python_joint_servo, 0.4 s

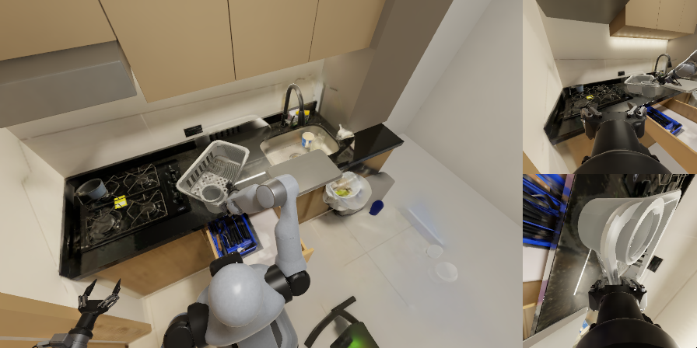R joints -96 -84 48 113 68 -34 10, 621 -172 99, 83 -12 -55, 55 42 73, 32. L joints 125 -55 -124 -122 -65 34 55, 298 439 235, 89 -38 -26, -40 -92 -3, 90. Camera -142 -11 1185, 55 -26 -80, -42 -91 0
right.servo_j([-1.682, -1.464, 0.834, 1.978, 1.188, -0.586, 0.174])
right.gripper.move(0.032)
left.servo_j([2.183, -0.963, -2.159, -2.135, -1.136, 0.596, 0.954])
left.gripper.move(0.090)

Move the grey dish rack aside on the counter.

right.servo_j([-1.715, -1.459, 0.833, 1.940, 1.164, -0.586, 0.163])
right.gripper.move(0.000)
